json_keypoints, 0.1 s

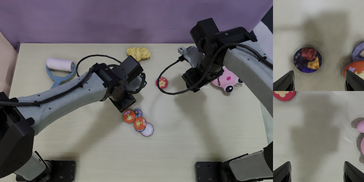R 296 -209 122, -1 0 -100, 56 -83 -1, 64. L 256 50 51, 8 -9 -99, -78 -62 -1, 61. Camera 63 -12 744, 30 1 -95, 1 -100 -1
{"right": {"points": [296.7, -209.4, 242.2, 272.1, -173.9, 122.5, 319.0, -244.0, 121.8]}, "left": {"points": [246.7, 60.7, 169.7, 224.5, 25.1, 50.2, 288.2, 75.4, 50.9]}}

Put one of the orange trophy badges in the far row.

{"right": {"points": [296.8, -209.3, 242.3, 272.1, -173.5, 122.6, 319.3, -244.2, 121.9]}, "left": {"points": [218.8, 54.5, 184.0, 196.1, 16.6, 65.1, 270.2, 51.9, 68.0]}}
